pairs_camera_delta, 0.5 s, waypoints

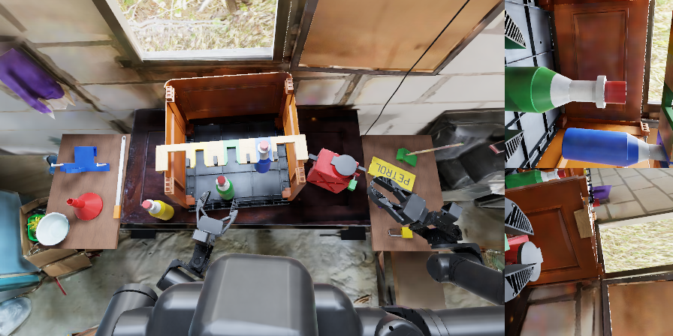R 367 52 835, -79 -60 16, 61 -71 35, 33. L -101 87 954, 28 -89 35, 96 27 -8, 85. Camera 1049, -1 -28 -96

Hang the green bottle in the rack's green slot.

R: position x=+20 y=-18 z=+31 rotation rx=+8.6 ry=-2.2 rz=-11.8 grip=+1 | L: position x=+0 y=+0 z=+0 grip=-1
